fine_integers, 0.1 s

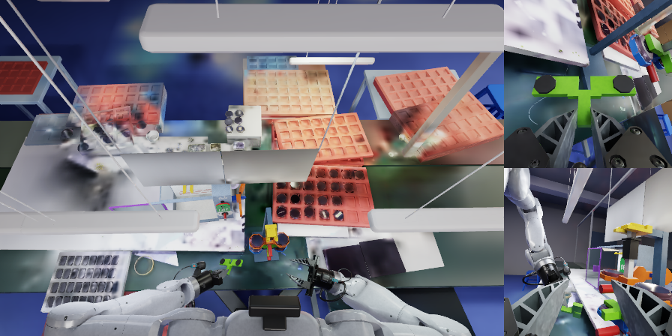R 211 -93 250, 27 94 23, 95 -29 8, 45. L 213 148 114, 45 -66 -60, -17 -72 67, 14. Camera 30 56 1284, 49 0 -87, 1 -100 1
21129,-9310,24985,-11901,-9770,-15967,4540,21272,14772,11422,22935,219,6303,1387

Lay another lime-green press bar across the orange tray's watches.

20828,-9221,24669,-11907,-9603,-15925,4430,20702,12355,14495,20478,1484,5303,0
